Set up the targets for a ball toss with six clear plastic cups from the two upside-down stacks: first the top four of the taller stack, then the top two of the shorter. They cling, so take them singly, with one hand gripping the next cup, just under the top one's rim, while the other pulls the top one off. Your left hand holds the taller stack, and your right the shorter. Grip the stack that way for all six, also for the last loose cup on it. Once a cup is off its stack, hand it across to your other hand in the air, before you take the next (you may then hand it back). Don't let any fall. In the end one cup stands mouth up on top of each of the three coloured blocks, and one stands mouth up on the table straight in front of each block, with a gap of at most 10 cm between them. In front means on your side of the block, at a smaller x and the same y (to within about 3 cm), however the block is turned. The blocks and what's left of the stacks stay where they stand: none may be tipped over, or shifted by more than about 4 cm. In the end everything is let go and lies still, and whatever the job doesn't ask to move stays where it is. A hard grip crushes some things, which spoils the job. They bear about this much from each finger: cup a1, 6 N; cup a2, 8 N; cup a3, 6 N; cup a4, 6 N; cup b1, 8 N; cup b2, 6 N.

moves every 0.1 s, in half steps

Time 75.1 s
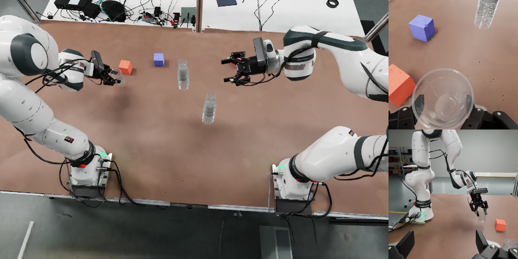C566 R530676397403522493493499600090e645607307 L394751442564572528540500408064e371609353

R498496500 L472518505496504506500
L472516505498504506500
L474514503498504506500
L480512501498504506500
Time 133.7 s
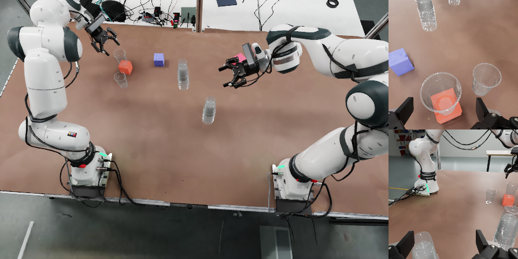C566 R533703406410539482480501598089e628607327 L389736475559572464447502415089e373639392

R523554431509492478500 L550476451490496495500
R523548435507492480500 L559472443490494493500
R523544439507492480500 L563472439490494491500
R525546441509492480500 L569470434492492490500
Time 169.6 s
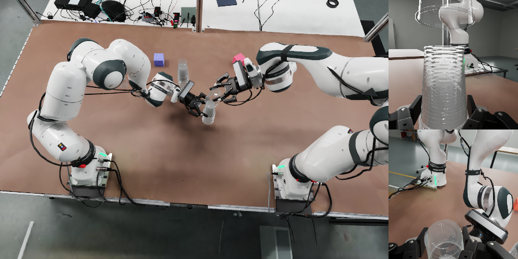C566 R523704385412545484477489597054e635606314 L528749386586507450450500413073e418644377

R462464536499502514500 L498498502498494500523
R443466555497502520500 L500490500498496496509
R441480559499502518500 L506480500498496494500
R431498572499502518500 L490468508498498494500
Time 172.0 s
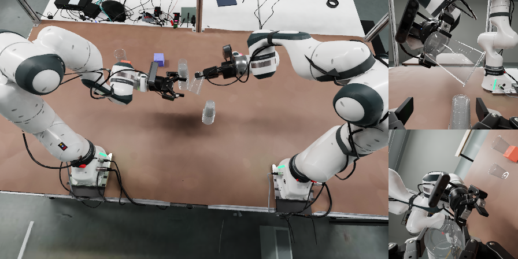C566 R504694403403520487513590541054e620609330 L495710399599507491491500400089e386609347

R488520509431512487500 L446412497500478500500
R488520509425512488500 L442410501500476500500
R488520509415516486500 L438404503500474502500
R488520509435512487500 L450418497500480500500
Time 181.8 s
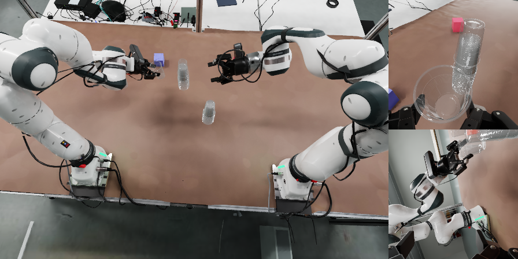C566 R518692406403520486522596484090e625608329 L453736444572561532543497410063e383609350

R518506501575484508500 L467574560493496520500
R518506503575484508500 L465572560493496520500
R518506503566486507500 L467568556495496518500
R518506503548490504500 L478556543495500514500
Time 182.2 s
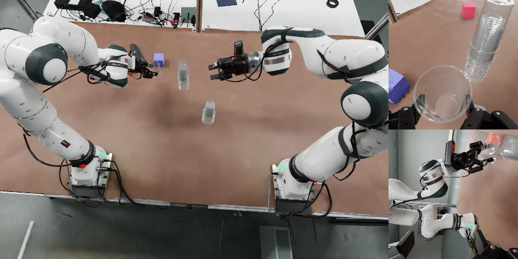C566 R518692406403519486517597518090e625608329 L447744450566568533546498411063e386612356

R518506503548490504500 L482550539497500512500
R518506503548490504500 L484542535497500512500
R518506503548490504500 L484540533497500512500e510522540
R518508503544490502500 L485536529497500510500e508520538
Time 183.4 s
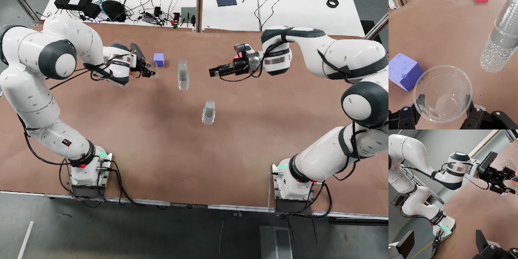C566 R518692406403519486501563578090e625608328 L442751457559574533549499413063e389616363

R518508503637472515500 L504518510
R518508503633474515500 L504518508
R518508503627476514500 L504518508
R518508503586484508500 L502514506
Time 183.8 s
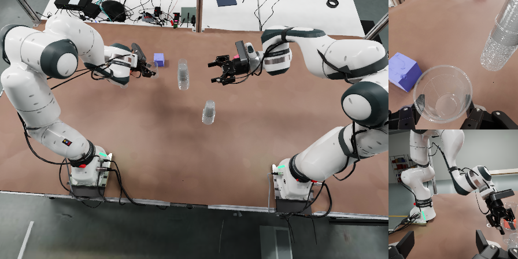C566 R518691406403519485486503599090e625608328 L442753457558575532548500412063e389617364

R518508503550492503500 L500508504
R518510505524498499500
R518510505514500497500
R518510505510500498500 L500494498
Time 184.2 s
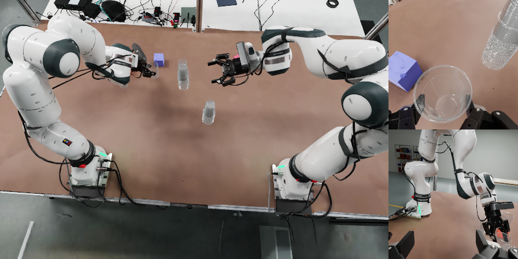C566 R518691406403519485483490598090e625608328 L442754458558575531548500412063e390618366

R518510505508500498500 L500494498
R516508503506500498500 L500496496
R512506501 L500496496
R508504500 L500496496
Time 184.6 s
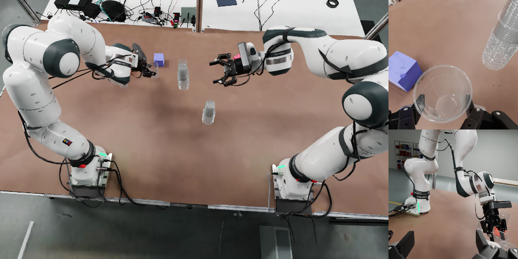C566 R520692407403520486483487598090e626608328 L442754458558575531548500412063e390618366

L500496496
L500496496
L500496496
L500496496
L498496496
L506506510502498500500
L515516519504498500500
L515516521
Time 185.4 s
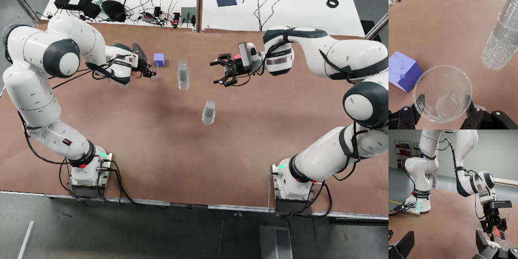C566 R520693406403520486483486598090e626608328 L443754458558575531548500412063e390618366

L517524525
L515534527
L513542525
L511546521
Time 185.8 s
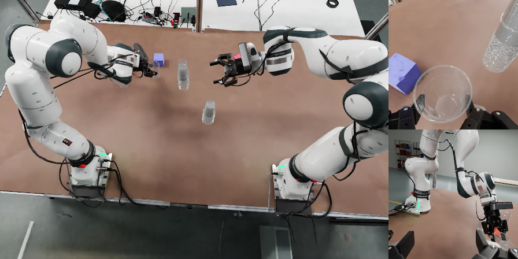C566 R520693406403520486483486598090e626608328 L444755459558575532548499412063e391619367

L509540520
L507538518506500502500
L507536518506500500500
L507534516506500500500
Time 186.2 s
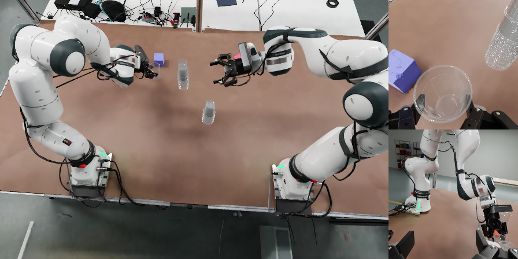C566 R520693406403520486483486598090e626608328 L444759460558575532549500413063e392621369

L507534516
L507536516
L507534516
L509530516
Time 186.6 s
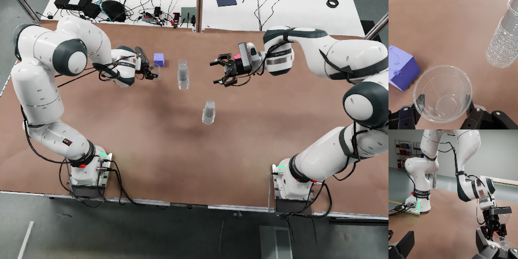C566 R520693406403520486483486598090e626608328 L444761460558575532549500413063e393622371

L509524518
L509518518
L509516516
L509516516
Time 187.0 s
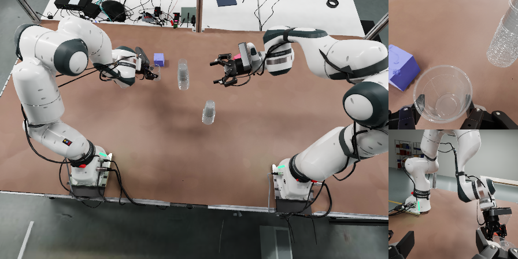C566 R520693406403520486483486598090e626608328 L444762460558575532549500413063e393623371

L507516514
L507516514
L504514510
L500508508
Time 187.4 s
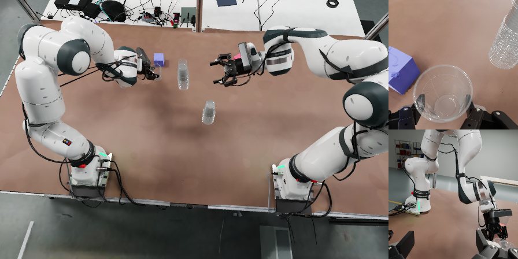C566 R520693406403520486483486598090e626608328 L446764461558574533548501413063e394624373

L496504504
hold
L498496498
L500494498
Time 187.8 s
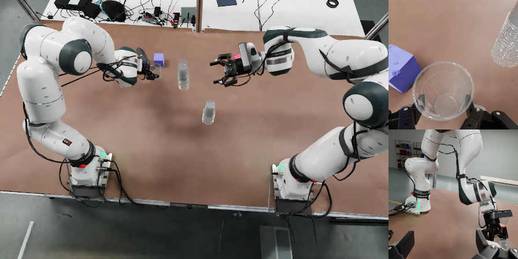C566 R520693406403520486483486598090e626608328 L445765462558574533548502413063e394625374

L502494496
L502494496
L500494498
L498494498
L498494498
L498494498
L500494498
L500494498
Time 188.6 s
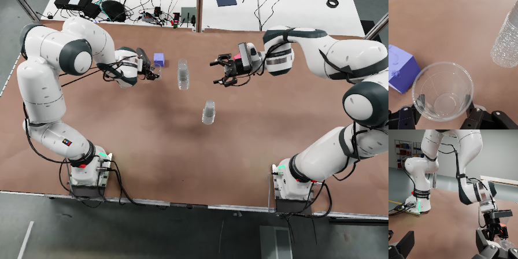C566 R520693406403520486483487598090e626608328 L445765462558574533548502413063e395625373

L500494498500500500527
L500494498500500500527
L500494496500500500527
L500496496500500500513
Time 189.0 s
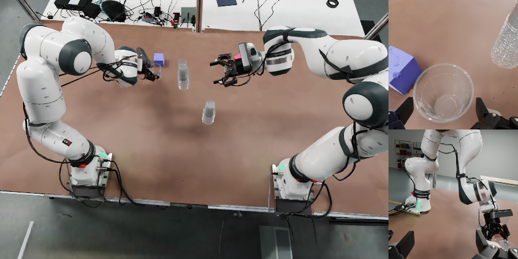C566 R520693406403520486483487598090e626608328 L445764462558574534548502413089e394625373

L498500496
L498502494
L498502494
L498502494
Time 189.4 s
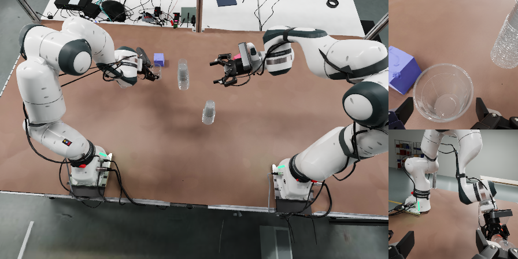C566 R520693406403520486483486598090e626608328 L445764462558574534548502413089e394624373

L500500496
hold
hold
R511520485498506492500 L486480491
R523542471495512484500 L469460482
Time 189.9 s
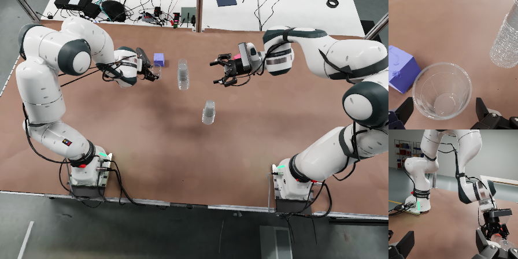C566 R520694407403522487484487598090e626608328 L445763461558574534549502413089e394623372

R536564458493518476500 L461448472500502500500
R543572442493520474500 L456442464
R549566433493522474500 L456444458498506498500
R543542444493520482500 L466458466498506498500
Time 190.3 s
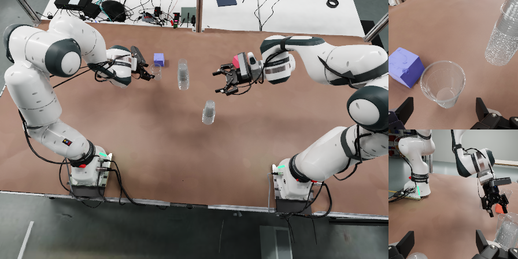C566 R525707401406534492489493599090e627607325 L440756457558573535548503412089e389618366

R545540444493522482500 L481470449496512494500
R547544446493524480500 L495480434496518492500
R549556441493526478500 L502486418496522490500
R541544448495522482500 L499488432496520492500
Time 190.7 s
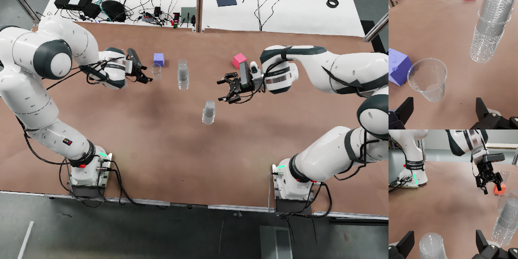C566 R530715395410544499498497600090e631606319 L439753448563571530543500410089e386614361

R540538450495520484500 L504488426498522492500
R538534456495520484500 L510490421499526490500
R540536456495520484500 L518492411499530488500
R534526462497516488500 L510494429500524492500
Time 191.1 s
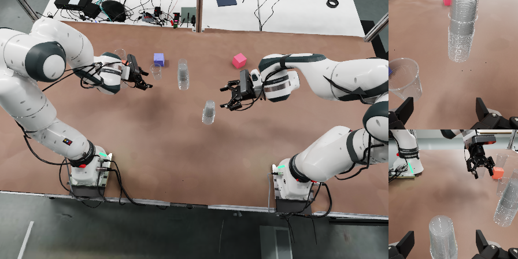C566 R534723391414551504504500600090e632606317 L442752436570568522533497406089e384612357

R526512469500512492500 L519494431499526490500
R519498479500508498500 L531492430501528490500
R515490485500508500500 L542494422501532488500
R513490487500508500500 L533496438500528492500
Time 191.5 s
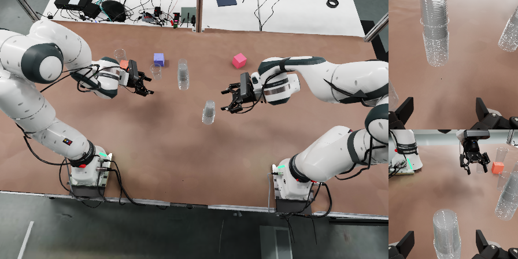C566 R535724389415553505506500600090e633606315 L447752426576563514522496402089e383611355

R513490487502508500500 L545496442500528492500
R513490487502506500500 L557496447499530490500
R511490487 L571498442499532488500
R507490490 L558504453500528492500
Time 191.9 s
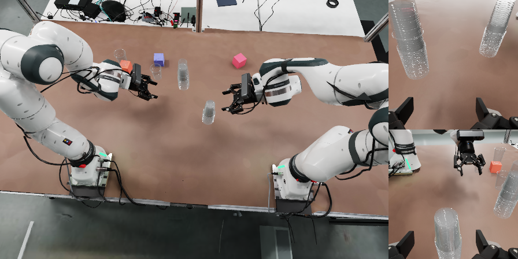C566 R536724388416553507508500600090e634606314 L455750418582557505510495401089e384611355

R504494494 L564510459498528494500
L572516464498530494500
L586520466498532492500
R496504504 L573526480498528494500
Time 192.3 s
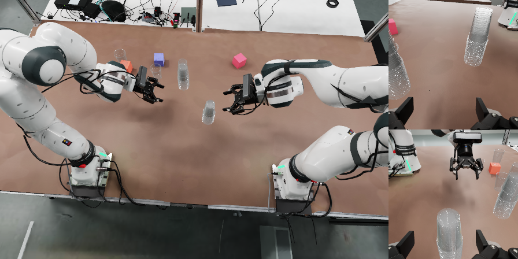C566 R537722387415553508509499600090e636606312 L465747411585552496498496400089e386612355

R496504504 L577532484498528494500
R496504504 L581534484498530494500
R496504504 L593532479498532492500
R496504504 L577532484498528494500
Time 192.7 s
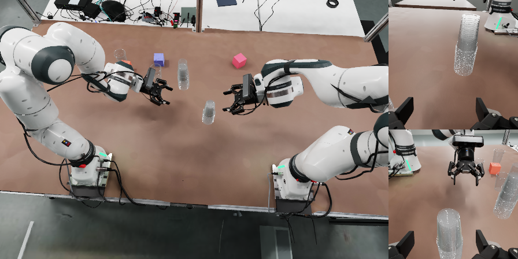C566 R537722387415553508509499600090e636606312 L476747407587548486487496401089e390615359

R496504504 L579532482498528494500
R496504504 L583532480498530494500
R498504504 L593530477498532492500
R498504504 L577532484498526494500
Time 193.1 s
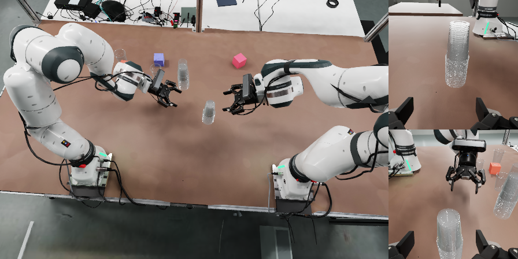C566 R537722387415553508509499600090e636606312 L488747403587543477475497403089e395618363

R498504504 L579534482498526494500
R498504504 L579534480498528492500
R498504502 L579532480498528492500
R500502502 L573532484498526494500
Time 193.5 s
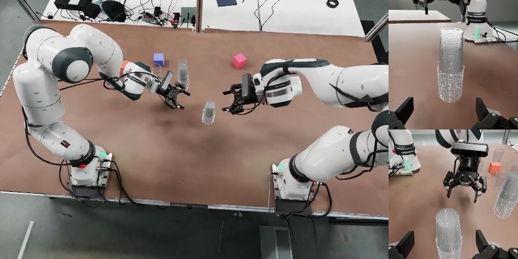C566 R537723387416553508509500600090e635606312 L498747399586539468466499406089e399622367

L554534491498520496500
L546534494498518498500
L538532494498518498500
L536530492498518498500
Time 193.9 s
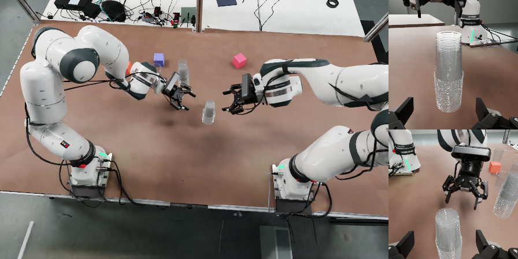C566 R537723388416553508509500600090e635606313 L504747397585536463460500408089e402625369

L534530494498516498500
L530532495498514500500
L528532495498514500500
L526530495498514500500
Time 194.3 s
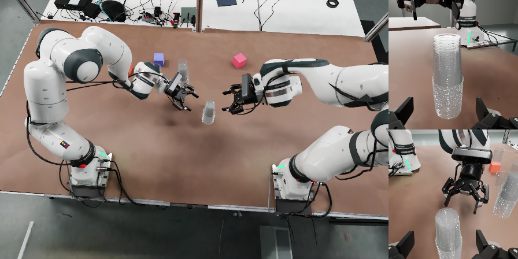C566 R537723388416553508509500600090e635606313 L508747396585535459457501410089e404627370

L526530495498512500500
L522530497498512500500
L516532497498510502500
L512532499498510502500
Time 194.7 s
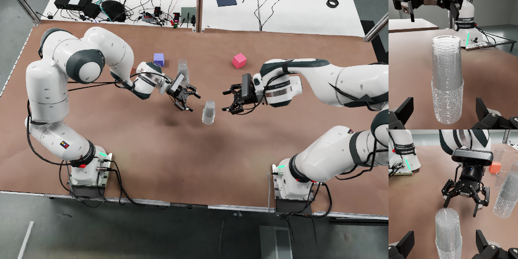C566 R537723388416553508509500600090e635606313 L510747395584534458455501411089e405628371

L508530502498508502500
L506530502498508502500
L506530502498508504500
L506526502496506502500
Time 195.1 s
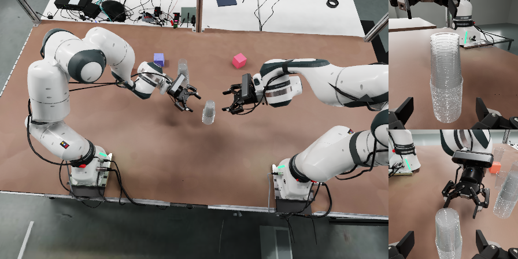C566 R537723388416553508509500600090e635606313 L510749395583535456453502412089e406630372

L506520504
L504510504
hold
L498494502
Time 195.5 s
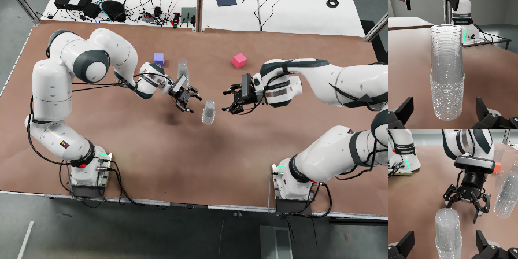C566 R537723388416553508509500600090e635606313 L512752395582534454451500413089e407633375

L496492500
L496492498
L496494496
L496494496
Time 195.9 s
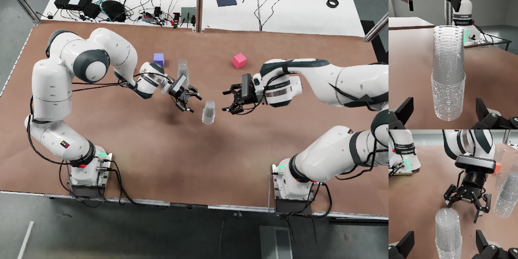C566 R537723388416553508509499600090e635606313 L512752396582534454452500412089e407633375

L496494496
L496494496
L496494496
L496494496
L496494496
L496496496
L496498496
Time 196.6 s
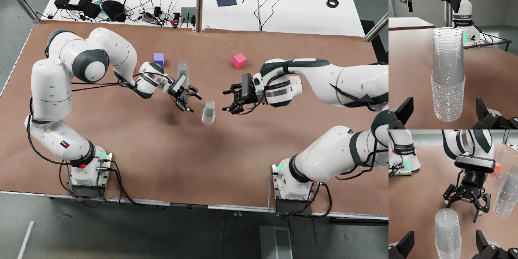C566 R537723388416553508509499600090e635606313 L511751395582534454452500412089e407632374

L496500496
hold
hold
hold
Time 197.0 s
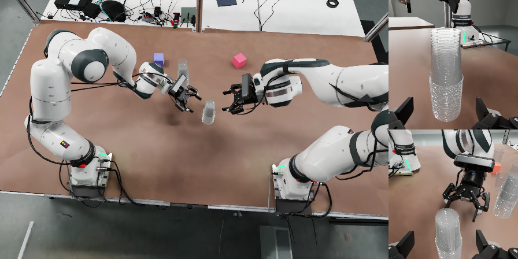C566 R537723387416553508509499600090e635606313 L511751395582534454452499413089e407631374

L502502502
L502502502
R484510501 L518510493
R466520502 L535516484
R448532503 L553524473
R436542505 L563532473
R428548510 L567534479
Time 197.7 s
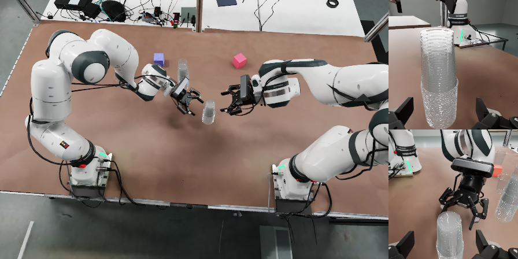C566 R533724387415552508508499600090e633606314 L515751389581535452449500414089e408632373

R432548511 L564536489
R439546513 L558536499500494498500
R447542513 L552534503500492498500
R452536510 L548532508500492498500
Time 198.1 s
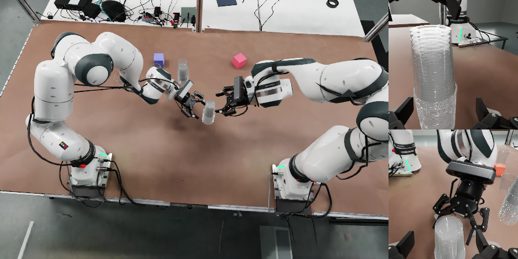C566 R528728387415552507507499600090e627606319 L519754386580536452449500414089e411633372

R456532510 L546528508500492498500
R458530508 L544528506500494496500
R458530508 L544528506498494496500
R458532506 L542528506498494496500
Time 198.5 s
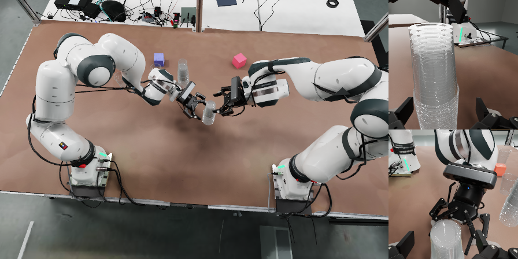C566 R525729388415552507507499600090e624607321 L522754385580536452449500414089e412634372

R464530506 L538528508498492498500
R468528504 L535526510500492498500
R472526505 L531524510500492498500
R474522503 L529522513500494498500
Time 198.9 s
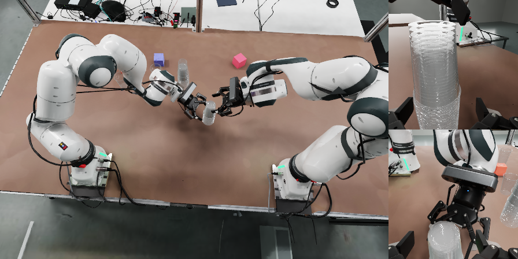C566 R524730388415552507507499600090e623607323 L523755385580536452449500414089e413635373

R476522503 L527520513500494496500
R476522503 L527520513500494496500
R480522503 L524520509500494498500
R488520505 L516518505
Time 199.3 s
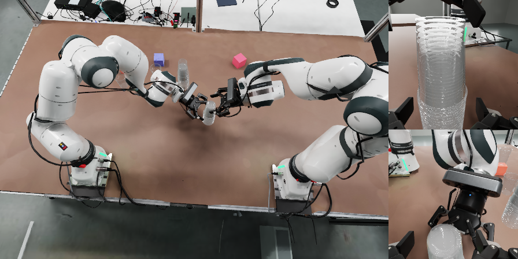C566 R521732388415552507508500600090e621607324 L526757386582535454452499413089e414637373

R494512504 L510510503
R500504504 L502502502
R502496502 L498496502
R504492500 L496494502
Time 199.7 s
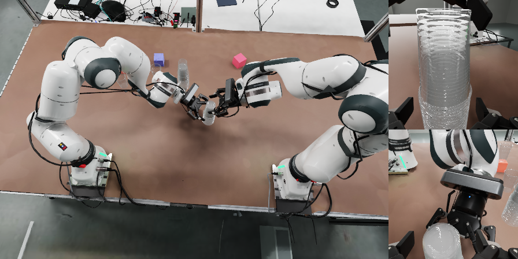C566 R520734389416554507509500600090e619608326 L527759386582535455452500412089e416639374

R504492500 L496494500
R504492498 L494494500
R504492498 L494494500
R504492498 L494494500
R504492498 L494494500
R504492498 L494494500
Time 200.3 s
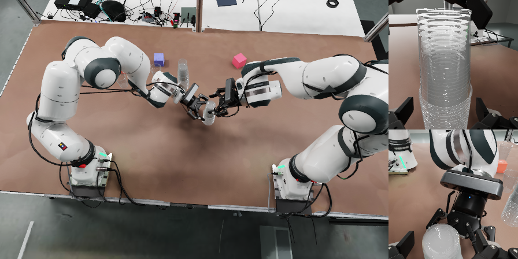C566 R520733389416553508509499600090e619608325 L527759386582535455452500412089e416639374

R504494498 L496494498
R506498496 L496494498
R506500496 L496494496
R506502496 L496494496
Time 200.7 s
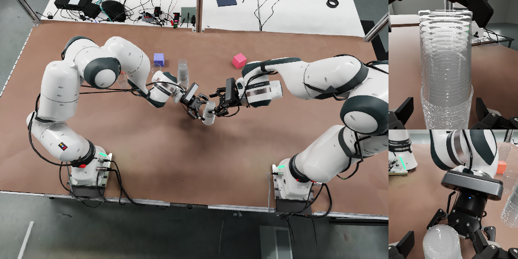C566 R520732389416553508509499600090e619608325 L527758387582535455452500412089e415639374

R504502498 L496496496
L496498496
L496500496
hold
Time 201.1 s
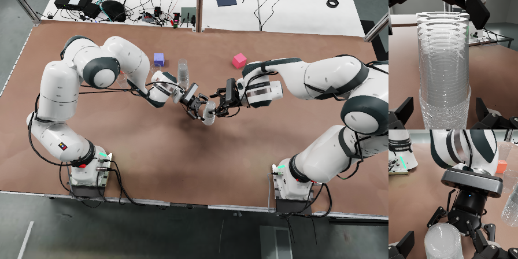C566 R521733388416553508509499600090e620608325 L526758386582535455452500412089e415638374

hold
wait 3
L506498496
L510498492
L511498489
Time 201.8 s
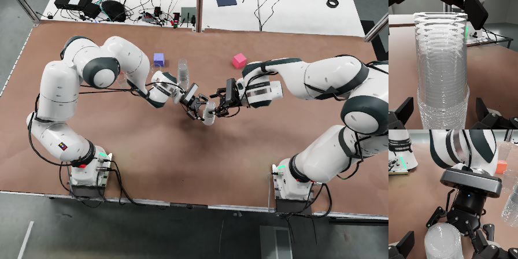C566 R521733388416553508509499600090e620608325 L527758385582535455452500412089e415638373

L510500494
L508502498
L506502500
L506504502
L506504502
